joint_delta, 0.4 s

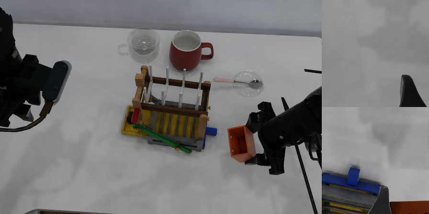R joints 7 119 -44 62 22 35, 295 -194 93, 9 34 -93, -99 -7 -13, 60. L joints -10 104 -59 6 48 79, 310 254 188, 0 5 -100, -100 9 0, 29. Camera 8 -16 694, 54 3 -84, 5 -100 0

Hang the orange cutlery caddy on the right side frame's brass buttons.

R428590351480651569459 L500500500500500500501
